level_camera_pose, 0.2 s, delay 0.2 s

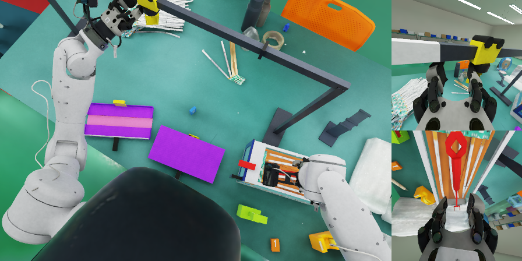R 342 754 37, 21 97 9, 15 -12 98, 49. L -165 540 516, 76 -24 60, 58 -16 -80, 49. Camera 982, 0 97 24, 100 0 0
R585689259521597509515488598049 L459635379576476560558484420049

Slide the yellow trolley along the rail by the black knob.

R586688259522597509513488598049 L471635373577476560558484420050
